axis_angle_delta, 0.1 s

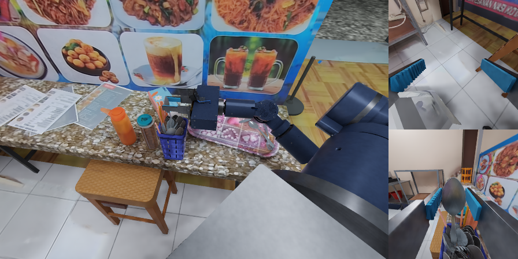R 517 -289 288, 76 64 -2, 64 -76 -3, 37. L 580 421 -158, 75 1 -66, -1 -100 -3, 91. Base. Head -42 50. Camera 133 -55 682, 48 -43 -76, -67 -74 -1

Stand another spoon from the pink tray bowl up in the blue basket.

right position: 0.1 -0.1 -0.7; rotation: 0.72 0.66 0.22 0.2; gripper: 0.0
base: 0.0 0.0 0.0
